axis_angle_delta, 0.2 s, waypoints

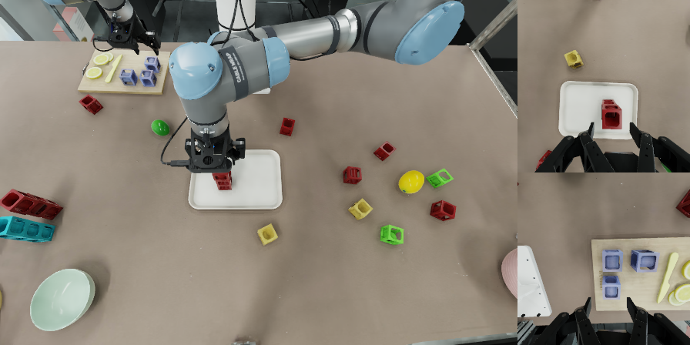R 8 -354 102, -26 1 -97, -7 -100 0, 72. L 529 -56 164, -1 0 -100, -1 -100 0, 72. Camera 804 10 700, -41 7 -91, 5 100 5

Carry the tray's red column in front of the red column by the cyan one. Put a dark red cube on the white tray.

right position: 1.5 0.9 1.8; rotation: 0.85 0.08 0.52 0.1; gripper: 7.1
left position: 0.0 1.3 1.3; rotation: -0.13 -0.80 0.59 0.2; gripper: 7.2
